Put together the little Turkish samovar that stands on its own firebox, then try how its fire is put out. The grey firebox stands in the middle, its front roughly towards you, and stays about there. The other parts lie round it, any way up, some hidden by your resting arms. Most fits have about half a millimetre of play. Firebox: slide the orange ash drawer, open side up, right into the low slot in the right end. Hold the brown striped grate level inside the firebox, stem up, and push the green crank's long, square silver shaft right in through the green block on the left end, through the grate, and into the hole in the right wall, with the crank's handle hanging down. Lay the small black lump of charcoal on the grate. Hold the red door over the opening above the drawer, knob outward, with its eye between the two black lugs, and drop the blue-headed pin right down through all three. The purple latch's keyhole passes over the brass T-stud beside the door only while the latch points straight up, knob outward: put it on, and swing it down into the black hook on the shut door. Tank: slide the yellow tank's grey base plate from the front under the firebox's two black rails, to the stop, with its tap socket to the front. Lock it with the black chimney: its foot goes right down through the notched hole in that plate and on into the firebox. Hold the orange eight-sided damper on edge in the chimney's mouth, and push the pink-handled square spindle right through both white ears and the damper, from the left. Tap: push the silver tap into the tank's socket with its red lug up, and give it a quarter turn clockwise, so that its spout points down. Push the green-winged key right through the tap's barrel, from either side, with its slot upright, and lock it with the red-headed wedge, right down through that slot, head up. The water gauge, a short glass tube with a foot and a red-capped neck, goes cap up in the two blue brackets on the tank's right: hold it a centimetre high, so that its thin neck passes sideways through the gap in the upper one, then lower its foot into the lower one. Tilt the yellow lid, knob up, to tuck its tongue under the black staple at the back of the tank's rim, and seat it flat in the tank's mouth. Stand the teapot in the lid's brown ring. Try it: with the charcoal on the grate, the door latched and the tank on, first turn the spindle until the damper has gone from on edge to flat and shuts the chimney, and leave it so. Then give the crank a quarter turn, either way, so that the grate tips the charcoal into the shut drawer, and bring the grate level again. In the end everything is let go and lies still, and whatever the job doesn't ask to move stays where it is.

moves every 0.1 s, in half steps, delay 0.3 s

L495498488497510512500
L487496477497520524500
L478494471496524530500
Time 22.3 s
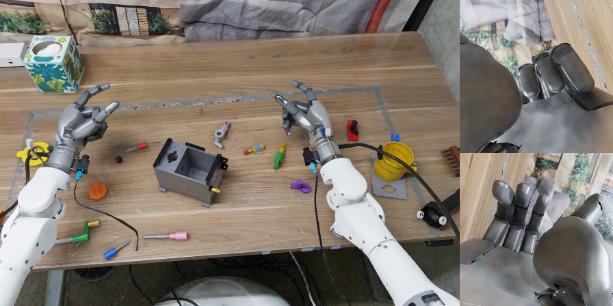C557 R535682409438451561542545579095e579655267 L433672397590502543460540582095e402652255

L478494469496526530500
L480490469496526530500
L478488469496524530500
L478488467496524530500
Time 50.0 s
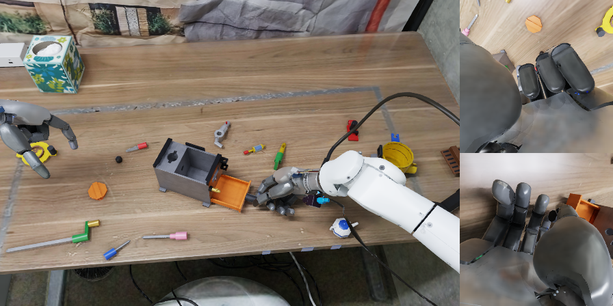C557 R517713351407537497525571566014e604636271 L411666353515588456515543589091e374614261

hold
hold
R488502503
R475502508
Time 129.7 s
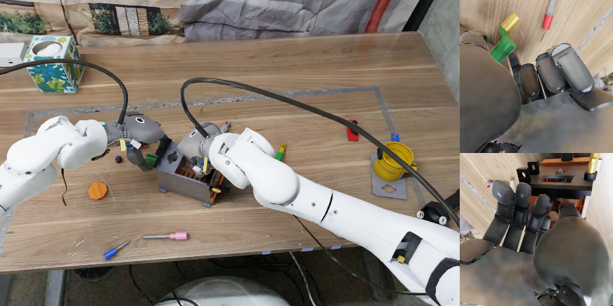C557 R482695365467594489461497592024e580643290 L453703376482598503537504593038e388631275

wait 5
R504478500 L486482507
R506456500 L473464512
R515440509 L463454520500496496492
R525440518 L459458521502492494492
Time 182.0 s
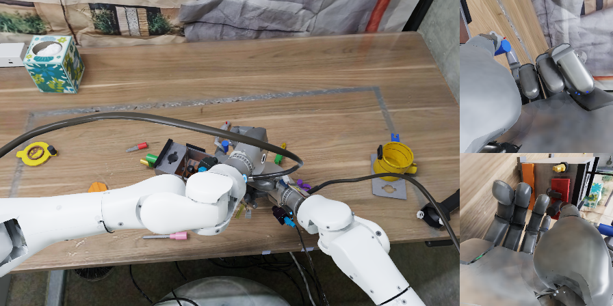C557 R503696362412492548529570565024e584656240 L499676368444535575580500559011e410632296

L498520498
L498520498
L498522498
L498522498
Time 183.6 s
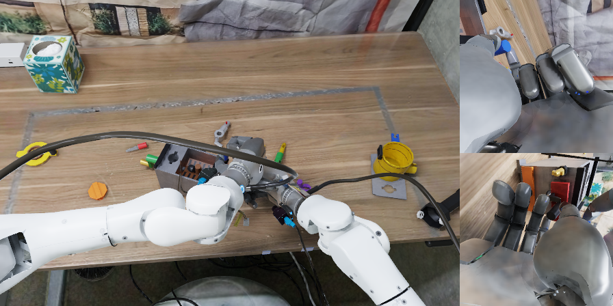C557 R503696362412492548529570565025e584656240 L499686368445535576581498559011e411637293

L498508496
L498508496
L500506496
L500504496
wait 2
L500502500500496500492
L500502502500492498492
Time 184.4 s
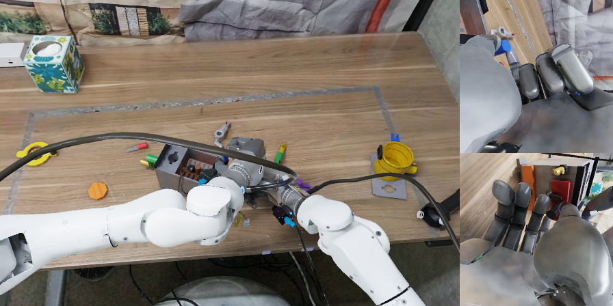C557 R503696362412492548529570565025e584656240 L499686368445535576580499559011e411637292

L500506500
hold
hold
hold
hold
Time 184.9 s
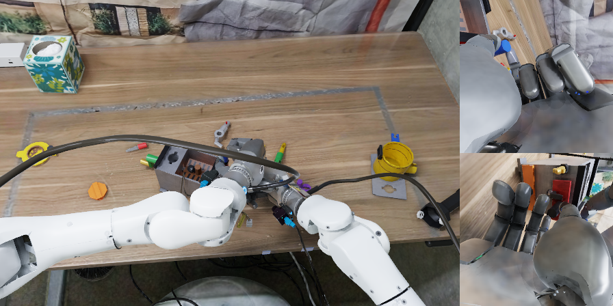C557 R503696362412492548529570565025e584656240 L498687367443536574578498562011e412638292

L502500504500502500492
L502498506500506498492
L500502504
R500498502
R502498504
R502498504
R502498502
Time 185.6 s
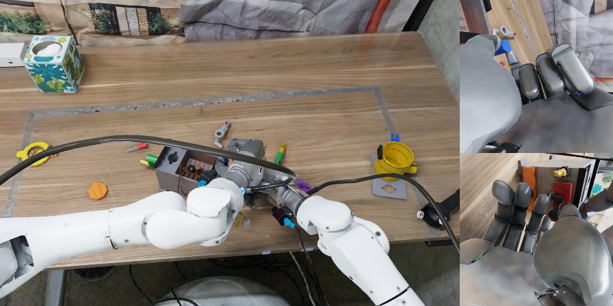C557 R502697361412492547529571565025e584656240 L499688368445536575580498560011e411638292

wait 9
L500498504502498502492
L502496506
L500500504
L500500504
L500500504
hold
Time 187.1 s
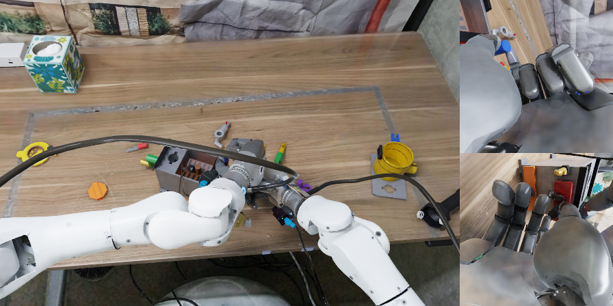C557 R503697362412492548529570565025e584656240 L499688368444536574579498561011e412638292

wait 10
L498490502
L498482502
L500474504
L500470504
R502508500 L500468504
R504510498 L500464506
R502510498 L499462508
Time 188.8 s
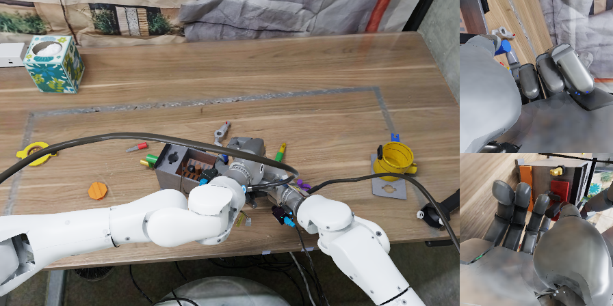C557 R502695362412491547528570566025e584656240 L499686367444536574579499561011e412637293

R502510498 L499462510
R502508498 L499462510
L499462508e500498502
L499470508e502502500
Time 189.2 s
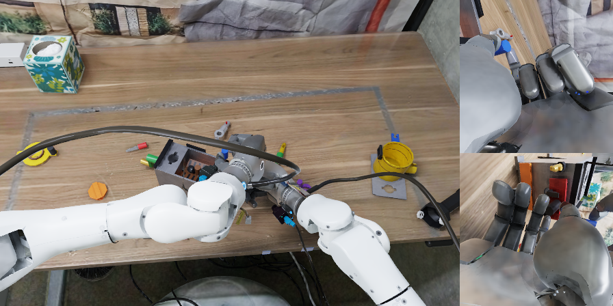C557 R503696362412492548529570565025e584656240 L499682367444536574580499561011e411636294

L499480508
L501486508
L502486506
L502486506
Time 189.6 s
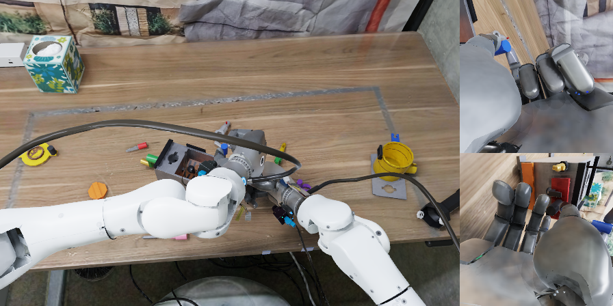C557 R503696362412492548529570565025e584656240 L498679367444536574580499561011e411635294

L502488506
L502492504
L502494502
L502496502
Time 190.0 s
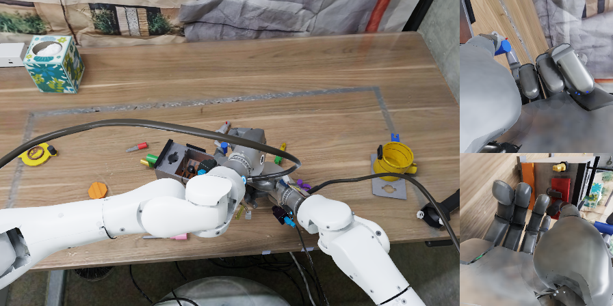C557 R503696362412492548529570565025e584656240 L498678368444536574579499561011e411635294

hold
hold
hold
hold
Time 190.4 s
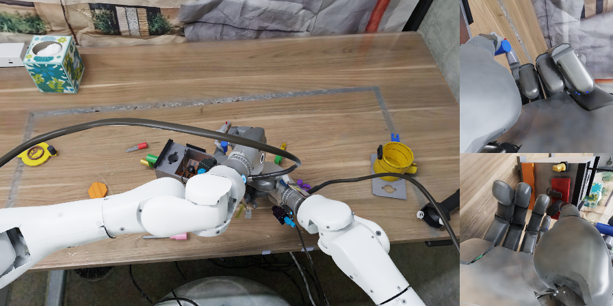C557 R503696362412492548529570565025e584656240 L498677368444535575579498561011e411635294

L500496496500502500492
L501494492498506500492
L498496494
L496498500
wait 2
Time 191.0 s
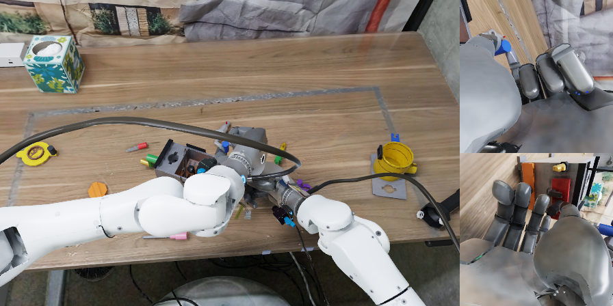C557 R503696362412492548529570565025e584656240 L499676367446536576581498559011e410634294

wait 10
L500506500
L500512500
L498516498
L498520496500500498492
L498520498
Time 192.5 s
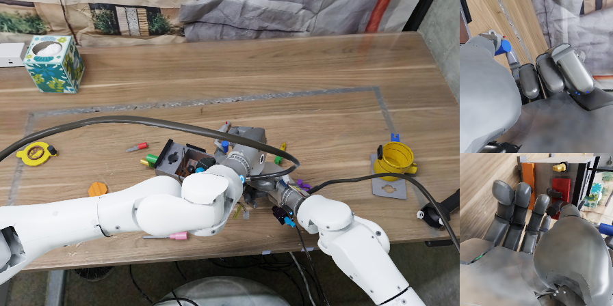C557 R503696362412492548529570565025e584656240 L499676368446536576581498558011e409634294

L496522498
L498520498
L498524498
L498530494
